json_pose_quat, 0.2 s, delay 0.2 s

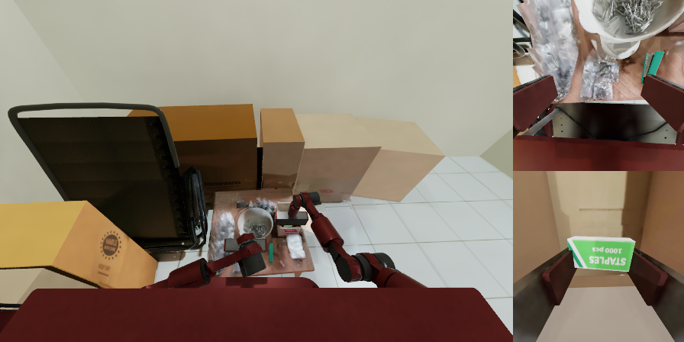R 567 -180 39, 10 -1 -99, -2 -100 1, 52. L 403 47 152, 27 6 -96, 1 -100 -6, 92. Base. Camera 93 0 949, 71 0 -70, 0 -100 0
{"right": {"position": [0.567, -0.180, 0.039], "rotation": [0.003, 0.999, -0.010, 0.051], "gripper": 0.052}, "left": {"position": [0.403, 0.047, 0.152], "rotation": [0.029, -0.990, -0.003, -0.139], "gripper": 0.092}, "base": [0.000, 0.000, 0.000]}

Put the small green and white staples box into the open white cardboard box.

{"right": {"position": [0.567, -0.180, 0.038], "gripper": 0.047}, "left": {"gripper": 0.091}}
